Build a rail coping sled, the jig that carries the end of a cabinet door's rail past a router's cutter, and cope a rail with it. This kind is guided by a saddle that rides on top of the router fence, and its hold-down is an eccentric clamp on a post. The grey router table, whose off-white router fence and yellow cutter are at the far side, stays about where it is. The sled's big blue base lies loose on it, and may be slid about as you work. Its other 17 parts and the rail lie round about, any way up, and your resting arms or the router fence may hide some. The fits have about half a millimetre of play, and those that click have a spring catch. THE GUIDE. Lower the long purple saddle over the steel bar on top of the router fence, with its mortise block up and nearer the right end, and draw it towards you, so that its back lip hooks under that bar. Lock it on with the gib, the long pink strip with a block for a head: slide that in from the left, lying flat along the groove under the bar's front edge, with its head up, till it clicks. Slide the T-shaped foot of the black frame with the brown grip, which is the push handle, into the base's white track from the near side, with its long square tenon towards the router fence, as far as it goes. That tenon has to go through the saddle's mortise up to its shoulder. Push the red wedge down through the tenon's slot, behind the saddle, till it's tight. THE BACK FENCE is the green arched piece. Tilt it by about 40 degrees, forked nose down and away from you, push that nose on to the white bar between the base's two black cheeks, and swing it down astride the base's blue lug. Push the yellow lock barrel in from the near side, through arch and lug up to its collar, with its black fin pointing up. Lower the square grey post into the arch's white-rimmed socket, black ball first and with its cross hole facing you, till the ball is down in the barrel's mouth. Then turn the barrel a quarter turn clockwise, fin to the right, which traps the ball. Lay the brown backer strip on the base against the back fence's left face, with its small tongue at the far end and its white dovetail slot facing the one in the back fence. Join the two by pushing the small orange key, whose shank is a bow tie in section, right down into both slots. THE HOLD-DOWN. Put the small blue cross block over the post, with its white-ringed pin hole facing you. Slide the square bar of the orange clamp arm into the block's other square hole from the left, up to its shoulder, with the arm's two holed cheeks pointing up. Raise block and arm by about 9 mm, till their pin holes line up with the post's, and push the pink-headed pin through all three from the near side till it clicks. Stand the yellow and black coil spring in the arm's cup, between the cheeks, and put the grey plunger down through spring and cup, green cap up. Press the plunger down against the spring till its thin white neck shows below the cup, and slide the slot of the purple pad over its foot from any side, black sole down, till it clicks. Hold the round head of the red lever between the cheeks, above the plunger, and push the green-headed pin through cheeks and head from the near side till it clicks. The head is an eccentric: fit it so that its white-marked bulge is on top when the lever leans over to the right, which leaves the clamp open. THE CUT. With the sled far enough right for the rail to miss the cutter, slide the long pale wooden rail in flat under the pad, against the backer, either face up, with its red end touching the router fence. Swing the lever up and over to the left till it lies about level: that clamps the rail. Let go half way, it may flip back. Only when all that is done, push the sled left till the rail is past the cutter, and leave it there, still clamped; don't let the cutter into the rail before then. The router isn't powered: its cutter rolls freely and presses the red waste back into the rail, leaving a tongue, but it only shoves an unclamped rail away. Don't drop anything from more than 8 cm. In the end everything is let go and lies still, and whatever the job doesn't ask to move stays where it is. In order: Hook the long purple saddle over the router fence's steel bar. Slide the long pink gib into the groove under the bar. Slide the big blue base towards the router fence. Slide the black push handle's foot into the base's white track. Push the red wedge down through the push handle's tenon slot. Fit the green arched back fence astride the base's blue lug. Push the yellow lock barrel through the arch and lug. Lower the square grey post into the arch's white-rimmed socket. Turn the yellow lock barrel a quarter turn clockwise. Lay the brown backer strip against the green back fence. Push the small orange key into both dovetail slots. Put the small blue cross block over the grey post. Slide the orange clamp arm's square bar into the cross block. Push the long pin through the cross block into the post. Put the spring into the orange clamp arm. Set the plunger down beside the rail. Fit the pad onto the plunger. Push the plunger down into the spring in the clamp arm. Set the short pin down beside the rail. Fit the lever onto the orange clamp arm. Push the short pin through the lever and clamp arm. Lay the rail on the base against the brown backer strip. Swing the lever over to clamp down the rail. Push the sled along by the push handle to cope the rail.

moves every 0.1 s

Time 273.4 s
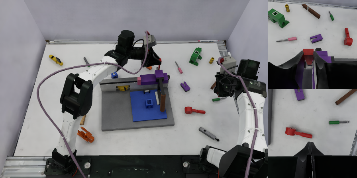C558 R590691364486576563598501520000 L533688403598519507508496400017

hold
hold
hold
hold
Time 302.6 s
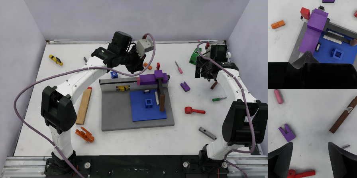C558 R589706396511576564599493492067 L510685391573559535544499410000

R505492544512514497500 L463480503505485499500
R504492553514516496500 L455488498502483500500
R503493543512513497500 L464486503504485500500
R503493540512513497500 L463485502503484500500
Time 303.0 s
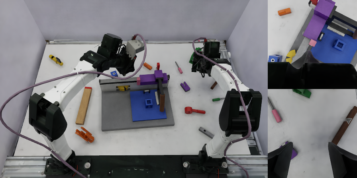C558 R589708407519572567598491481067 L500683387567561542553499415000

R504491540512513498500 L461488499503484500500
R504490547514514498500 L454494495501483501500
R502491539512512498500 L461494498501485501500
R502494535511512498500 L461491499501485501500
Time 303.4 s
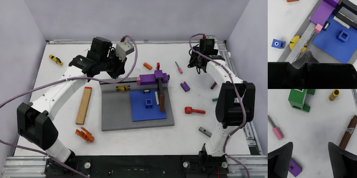C558 R589711416526568569596491472067 L489682384561563548562500422000

R502492535512512499500 L461493498501484501500
R503490541514512499500 L453499494499483502500
R502491534512510499500 L461498496500485502500
R502492531511510499500 L461496497501485502500
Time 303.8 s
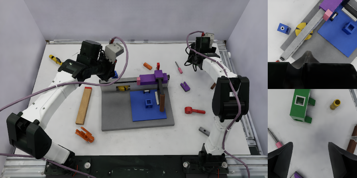C558 R589713424532563570593493464067 L478682380554565553570500429000

R501491530511510499500 L460497496501485502500
R501490534513511499500 L452502493499483502500
R500490528511509499500 L461500496500485502500
R501492526510509499500 L461499495500485502500
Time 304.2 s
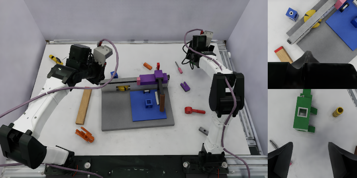C558 R589714431536560572591494458067 L466683376546568557578500437000

R501491526510509499500 L461501495499486502500
R501490530512509499500 L453505492498483502500
R500491523510508499500 L462503496499486502500
R500492521509507499500 L464503494499487502500
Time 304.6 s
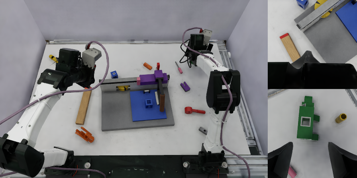C558 R589715437540556572589496454067 L455684372538570560584500446000

R501491521509508499500 L462503494499487502500
R501489523510508499500 L458506493498486503500
R502493521509507499500 L455507491498485503500
R503498516507505499500 L455506490499486503500
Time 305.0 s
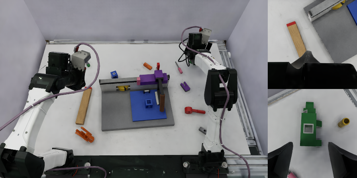C558 R590716441543554573587498450067 L444685369530573562590499457000

R503497513506504499500 L462506492499488503500
R503495512506503499500 L462507492499488504500
R504493512506504499500 L463506492499489504500
R503491511506503499500 L470506495499491503500
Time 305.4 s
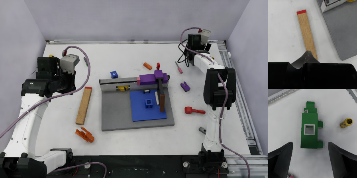C558 R590718442543553573587498450067 L434687365522575562595499468000

R502490510506503499500 L469506495499491503500
R502490509506503499500 L472505496500493503500
R502490508505503499500 L475505497500494503500
R502491508505503499500 L477504497500495502500
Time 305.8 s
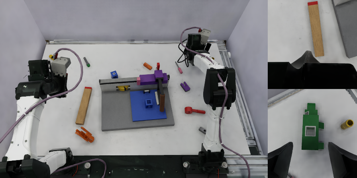C558 R589718443543553573587499450067 L426689362515577562597501476000

R502491507504503499500 L482503499501496502500
R502491507504503499500 L483504499500496501500
R502491507505503499500 L487503500501497501500
R502492507504503499500 L489502501501497501500
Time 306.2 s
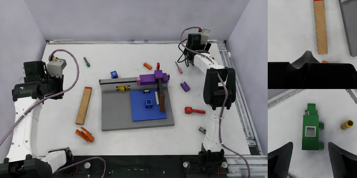C558 R589718443543552574587499450067 L422690360512578561598501479000

R502492507504503499500 L489502501
R502492507504503499500 L488502501501497501500
R502492506504503499500 L489501502
R502492506504503499500 L490502502
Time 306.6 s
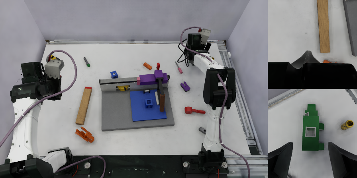C558 R590718443543552574587499450067 L419690360511578561598501481000

R502492506504503499500 L490502502501498501500
R503493505504503500500 L491502502
R502493505504503500500 L493501503
R502493505504503500500 L495500504
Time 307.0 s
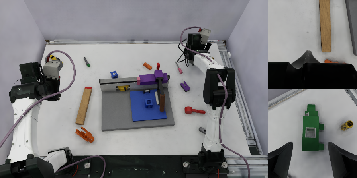C558 R590718443544552574586499449067 L418691359510579561598502482000

R501493505503502499500 L496500504
R502493505503502499500 L496500504
R502493505503502499500 L496500504
R502494504503502499500 L496500504
R502494504503502499500 L496500504
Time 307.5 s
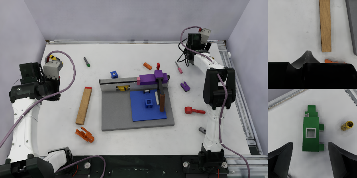C558 R590717443544552574586499449067 L418691359510579561598502482000

R502494504503502499500 L496500504
R502494504503502499500 L497499505
R502494504503502499500 L498498505
R502495504503502499500 L499497505
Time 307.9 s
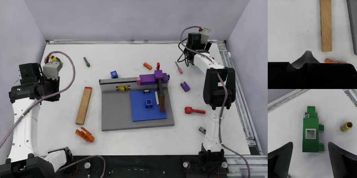C558 R590717444544551574586500449067 L418691359510579560598501483000

R501496503 L498497506
R501498502 L499497506
L498497506
L498498505
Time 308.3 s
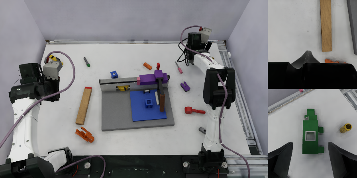C558 R591716444545549574585500448067 L418691359510579560598501483000

L499497505
L499497506
L499497506
L499497506
L499497506
L499497506
L499498505
L499498504
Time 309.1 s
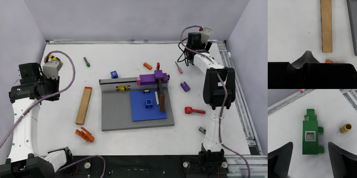C558 R591716444546549574585500448067 L417691359509578561598502483000

L499499503
hold
hold
hold
R502507504500500500488
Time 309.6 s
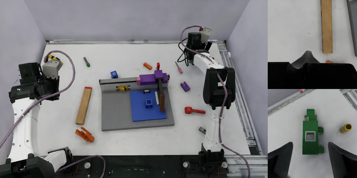C558 R591716445546549574585500448066 L417691360509578562598502483000

R503513507500500500488
R504513507500500500491
R504515506
R504511506
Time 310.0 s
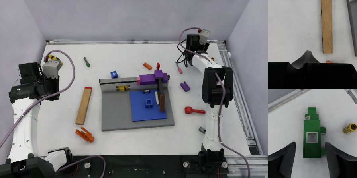C558 R590721446546550574585500448056 L417691360509578562598502483000

R504508508
R504504506
R505505505
R506505504
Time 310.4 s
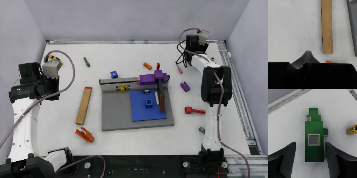C558 R590723448546549574585500448056 L417691360509578562598502483000

R507506505
R507506504
R506506503
R506506503
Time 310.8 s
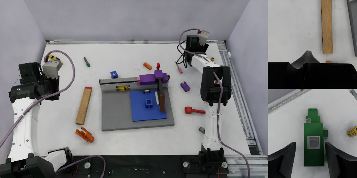C558 R592725449546549574585500447056 L417691360509578562598502483000

R504503503
R504502503
R503501502
R503500501
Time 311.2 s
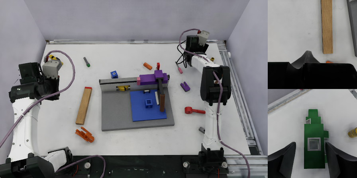C558 R592725450546549574585500447056 L417691360509578562598502483000

R503500501
R503501500
R503501500
R503501500
R503501500
R503501500
R503501500
hold
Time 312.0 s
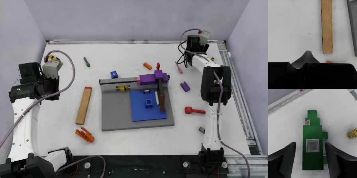C558 R593725450546549574585501447056 L417691360509578562598502483000

hold
hold
hold
hold
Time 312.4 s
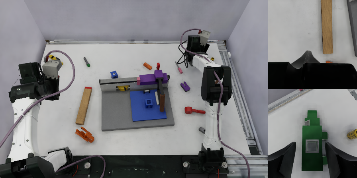C558 R593725450545549575585501448056 L417691360509578562598502483000

hold
R499500500500500500460
R499500499500500500460
R499500499500500500460
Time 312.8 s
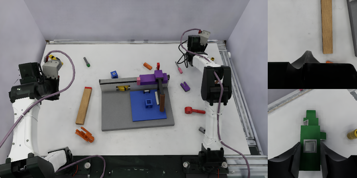C558 R593725450545549575585500448034 L417691360509578562598502483000

R499500499500500500467
R499500499500500500466
R499500499500501500466
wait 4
R499490499
R500480499
R497466499500500501490
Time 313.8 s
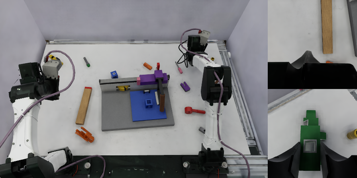C558 R593725450545550574586500448034 L417691360509578562598502483000

R494454499502500502490
R481438499505497505490
R470424498508495508490
R471427499509496507490
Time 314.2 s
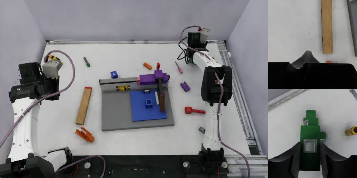C558 R590720448543554572586499450034 L417691360509578562598502483000

R462416498511494509490
R472431499510496508490
R467431494508495509490
R461428489507493511490
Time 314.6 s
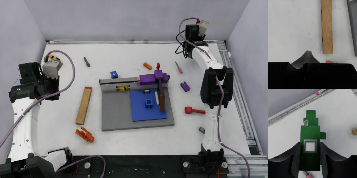C558 R581708449536553577588506454034 L417691360509578562598502483000

R467437489507494509490
R460428486508493511490
R456423482507492512490
R466434486506494510490
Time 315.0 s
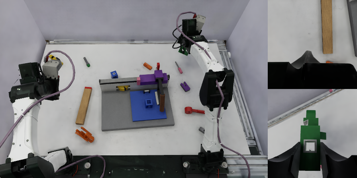C558 R571696446527555579591514460034 L417691360509578562598502483000

R461431481506493511490
R456432474504492511490
R450430468502490512490
R460438473503492510490
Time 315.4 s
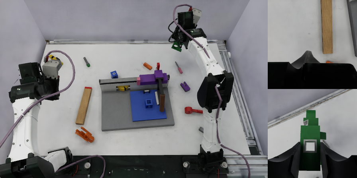C558 R558685442516557581592520467034 L417691360509578562598502483000

R464444470502492510490
R469452468500493509490
R468454466498493509490
R476457472500495507490
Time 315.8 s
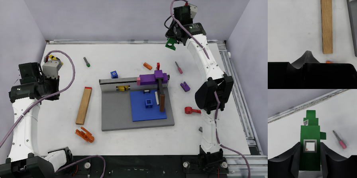C558 R549675436507559580593525473034 L417691360509578562598502483000

R472462470499494507490
R469475466496493506490
R466477460493491506490
R473479469496493506490
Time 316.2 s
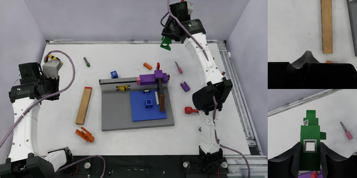C558 R540668428500562579594528479034 L417691360509578562598502483000

R474482467495493505490
R475494465492493504490
R472494457490492503490
R476491466494494503490
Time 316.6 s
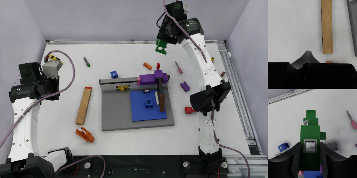C558 R533667420494567574595527483034 L417691360509578562598502483000

R476493463493493503490
R479498460492493502490
R480500453490493501490
R485496460493494501490
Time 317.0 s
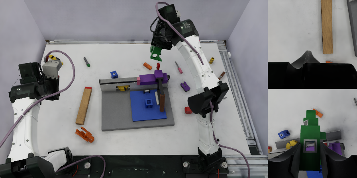C558 R526671411490574567596525487034 L417691360509578562598502483000

R486496456493494501490
R489497455493494500490
R489503449491493499490
R488505448491493498490
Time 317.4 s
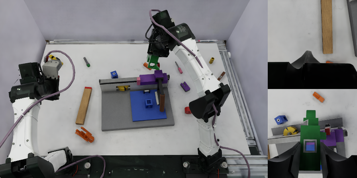C558 R522674401488580559598521492034 L417691360509578562598502483000

R488510447491492498490
R491510451492493498490
R495513453492494497490
R495512456493494497490
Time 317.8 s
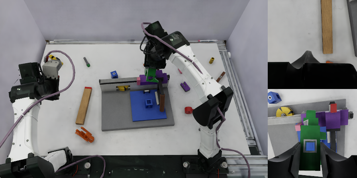C558 R519681387488586549599514498034 L417691360509578562598502483000

R497508463494495498490
R498511463494495498490
R499513463494495497490
R501517460494495496490
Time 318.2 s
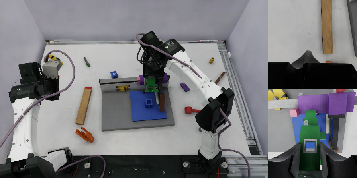C558 R518688377491591541600509503034 L417691360509578562598502483000

R500517461494495496490
R502515466496495496490
R504513471496496496490
R506511477498498497490
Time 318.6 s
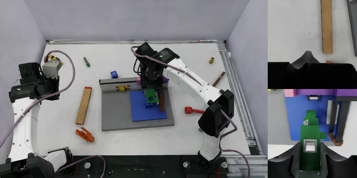C558 R517695368493594535600504509034 L417691360509578562598502483000

R507509481498498497490
R507507490
R506504498
R505503502
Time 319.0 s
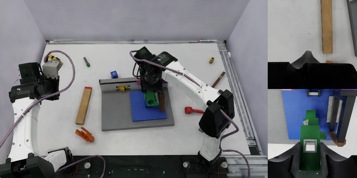C558 R517698367494594534599503510034 L417691360509578562598502483000

R505502501
R505505500
R507507500
R507509502
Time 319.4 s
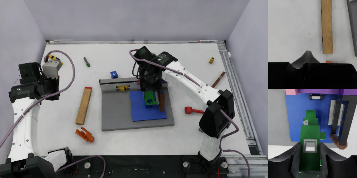C558 R516698368492593536599504511034 L417691360509578562598502483000

R508510501498500497490
R508512501498500497490
R507513501498500497490
R507512500497500497490
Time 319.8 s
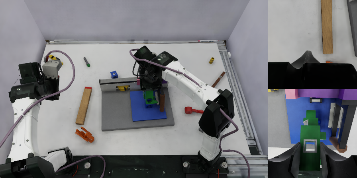C558 R516699370492593536599504511034 L417691360509578562598502483000

R508510499497500497490
R508509497497500497490
R508507496497500497490
R507507496498500497490
R507507496498500497490
R507507496497500497490
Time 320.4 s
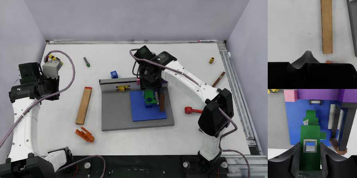C558 R516699371492593536599504510034 L417691360509578562598502483000

R508507495497500497490
R508507495497500497490
R508507495497500497490
R508507495497500497490
R508507495497500497490
R507506495497500497490
R506504496498500498490
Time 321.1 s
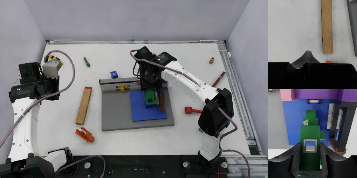C558 R517701370493593535599503510034 L417691360509578562598502483000

R504502496
R504502496
R503501497
R503500497
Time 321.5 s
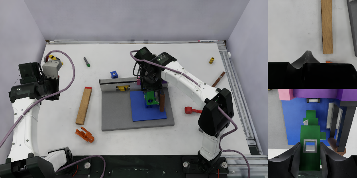C558 R517701370494594535599503510034 L417691360509578562598502483000

R502499498
R502499498
R502499498
R502499498
R502499498
R502499498
R502499498
R502500498
R502500498
R501500498
R501500498
R501500498
R501500498
R501499498
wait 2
